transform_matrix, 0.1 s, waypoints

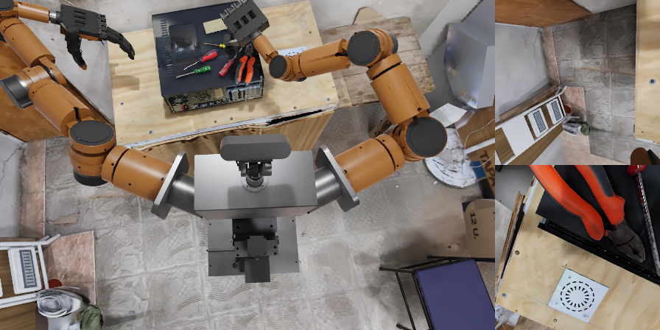R 543 40 261, 6 -1 -100, -99 13 -6, 46, tips -97 -76 147, -100 -121 153, -77 -139 149, -38 -90 41, -19 -109 35. L 473 591 260, -51 28 -81, 61 -54 -57, 151, tips -94 47 167, -182 206 117, -158 231 115, -36 90 44, -18 109 35. Camera -262 22 1280, 27 0 -96, -4 -100 -1
right matrix: -0.125 -0.991 0.056 0.543 -0.992 0.125 -0.009 0.040 0.002 -0.056 -0.998 0.261; gripper: 0.046; thumb: -0.097 -0.076 0.147; index: -0.100 -0.121 0.153; middle: -0.077 -0.139 0.149; ring: -0.038 -0.090 0.041; little: -0.019 -0.109 0.035
left matrix: 0.604 0.612 -0.510 0.473 0.790 -0.544 0.283 0.591 -0.104 -0.574 -0.812 0.260; gripper: 0.151; thumb: -0.094 0.047 0.167; index: -0.182 0.206 0.117; middle: -0.158 0.231 0.115; ring: -0.036 0.090 0.044; little: -0.018 0.109 0.035

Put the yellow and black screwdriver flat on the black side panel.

right matrix: -0.127 -0.990 0.062 0.501 -0.992 0.127 -0.009 -0.008 0.001 -0.062 -0.998 0.291; gripper: 0.064; thumb: -0.097 -0.072 0.151; index: -0.112 -0.136 0.155; middle: -0.089 -0.155 0.151; ring: -0.038 -0.091 0.042
left matrix: 0.604 0.613 -0.509 0.473 0.790 -0.543 0.284 0.591 -0.103 -0.574 -0.813 0.261; thumb: -0.094 0.046 0.167; index: -0.181 0.206 0.118; middle: -0.157 0.230 0.116; little: -0.019 0.110 0.035
